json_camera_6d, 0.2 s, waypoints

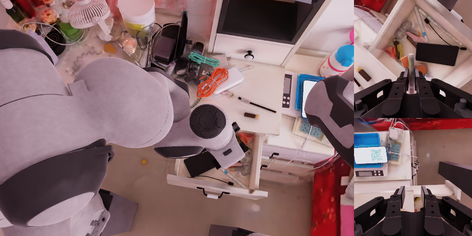R 396 12 820, 0 31 95, -21 93 -30, 28. L 130 67 927, 22 18 96, -84 54 8, 9. Camera 959, 0 -31 -95
{"right": {"position": [0.396, 0.012, 0.820], "rotation": [0.977, 0.205, -0.062, -0.214, 0.928, -0.304], "gripper": 0.028}, "left": {"position": [0.130, 0.067, 0.927], "rotation": [0.501, 0.822, -0.271, -0.838, 0.539, 0.084], "gripper": 0.009}}

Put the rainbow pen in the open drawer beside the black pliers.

{"right": {"position": [0.396, 0.012, 0.821], "rotation": [0.977, 0.204, -0.066, -0.215, 0.926, -0.309], "gripper": 0.028}, "left": {"position": [0.146, 0.073, 0.945], "rotation": [0.506, 0.820, -0.268, -0.835, 0.544, 0.086], "gripper": 0.000}}
